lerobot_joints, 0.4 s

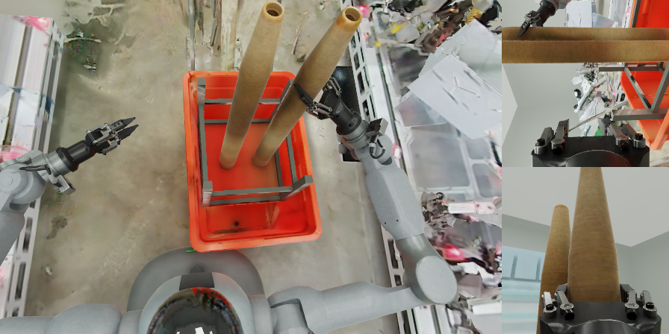R joints -93 -20 64 89 124 19 -53, 556 -244 943, 44 79 43, 87 -50 2, 67. L joints 22 -4 3 -111 0 -31 6, 515 173 746, 56 -83 0, 0 0 -100, 43. Camera 153 1 1533, 29 -17 -94, -5 -98 17
{"right_j1.pos": -93.1, "right_j2.pos": -20.3, "right_j3.pos": 63.5, "right_j4.pos": 89.2, "right_j5.pos": 124.5, "right_j6.pos": 19.1, "right_j7.pos": -53.4, "right_grip.pos": 69, "left_j1.pos": 22.4, "left_j2.pos": -3.8, "left_j3.pos": 3.5, "left_j4.pos": -110.7, "left_j5.pos": -0.1, "left_j6.pos": -31.2, "left_j7.pos": 6.1, "left_grip.pos": 45}

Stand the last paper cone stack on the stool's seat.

{"right_j1.pos": -93.7, "right_j2.pos": -20.0, "right_j3.pos": 63.1, "right_j4.pos": 89.4, "right_j5.pos": 124.3, "right_j6.pos": 19.5, "right_j7.pos": -53.7, "right_grip.pos": 27, "left_j1.pos": 22.4, "left_j2.pos": -3.8, "left_j3.pos": 3.5, "left_j4.pos": -110.7, "left_j5.pos": -0.1, "left_j6.pos": -31.2, "left_j7.pos": 6.1, "left_grip.pos": 45}
